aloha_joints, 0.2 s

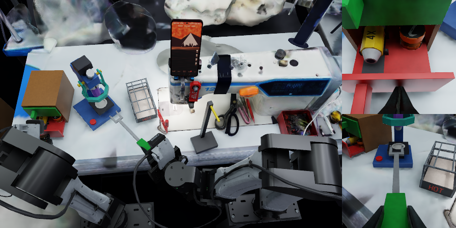R joints 78 90 18 52 37 12, 173 111 111, 75 61 -27, 63 -78 0, 21. L joints 62 99 37 2 48 53, 262 438 38, 81 -6 -58, -7 -100 0, 0. Camera -105 65 826, 47 -4 -88, -8 -100 0
[1.083, 1.736, 0.652, 0.032, 0.842, 0.923, 0.00, 1.356, 1.570, 0.321, 0.909, 0.644, 0.211, 0.22]

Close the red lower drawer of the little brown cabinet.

[0.980, 1.781, 0.682, 0.162, 0.775, 0.764, 0.00, 1.356, 1.570, 0.321, 0.909, 0.644, 0.211, 0.00]
